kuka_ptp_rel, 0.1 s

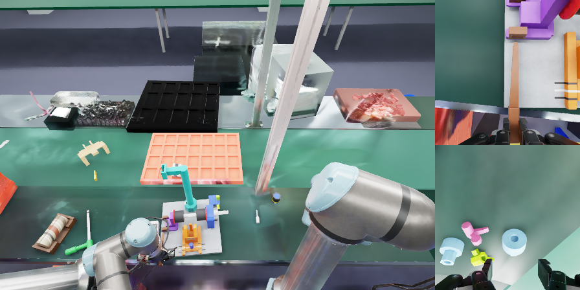R joints 65 -68 133 -190 -119 35, 489 -532 65, 25 -66 -71, 94 35 0, 61. L joints 31 -135 160 -115 -88 -248, 206 242 33, 5 0 -100, 15 -99 0, 14. Camera -59 10 974, 68 4 -73, 5 -100 0

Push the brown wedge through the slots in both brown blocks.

R: GRIP(60.4)
L: PTP_REL {A1 0.07, A2 0.28, A3 0.14, A4 -0.42, A5 0.00, A6 0.07}
L: GRIP(0.2)
